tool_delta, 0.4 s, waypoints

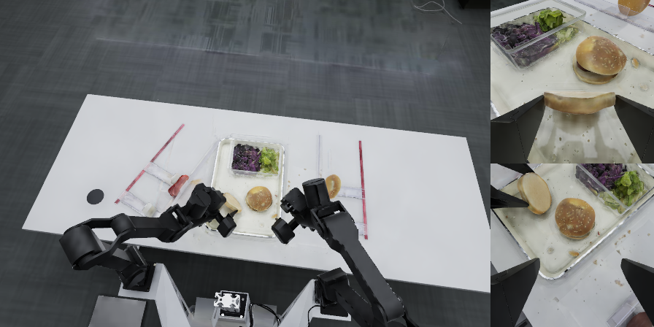R 148 860 289, -36 83 42, 73 -2 68, 85. L -41 940 340, 64 58 50, 63 -1 -78, 72. Camera 999, 2 89 46, 100 -2 0

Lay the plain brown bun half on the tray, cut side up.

R500500500500500500501 L483500503501486500498
